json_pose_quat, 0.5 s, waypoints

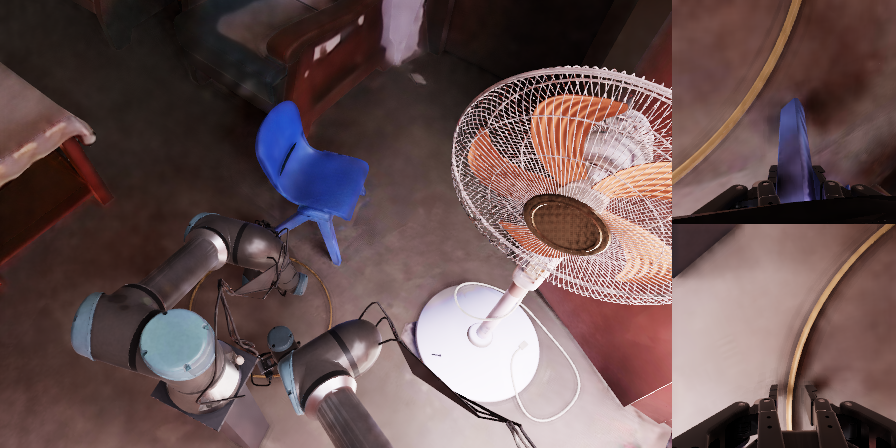R 224 281 20, -1 -2 -100, 63 78 -2, 31. L 666 573 63, 61 21 -77, 37 78 51, 38. Camera -142 -61 1676, 49 23 -84, 42 -91 0
{"right": {"position": [0.224, 0.281, 0.020], "rotation": [0.001, -0.334, -0.942, 0.009], "gripper": 0.031}, "left": {"position": [0.666, 0.573, 0.063], "rotation": [0.278, 0.267, 0.901, 0.198], "gripper": 0.038}}

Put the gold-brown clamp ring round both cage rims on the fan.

{"right": {"position": [0.224, 0.281, 0.030], "rotation": [0.001, -0.334, -0.942, 0.011], "gripper": 0.030}, "left": {"position": [0.665, 0.574, 0.062], "rotation": [0.275, 0.268, 0.902, 0.197], "gripper": 0.062}}
